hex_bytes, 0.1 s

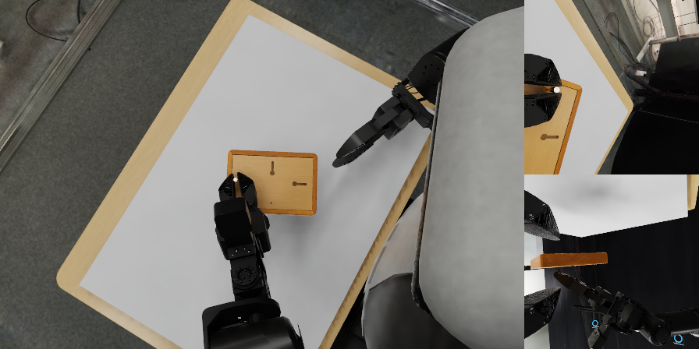R 146 881 200, -79 -1 -61, -3 -100 6, 60. L -49 854 158, -13 58 80, 98 -7 21, 6. Camera 1025, 0 98 19, 100 0 0

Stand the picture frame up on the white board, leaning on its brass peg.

80080081880B8347C1588800800800800800800FFF
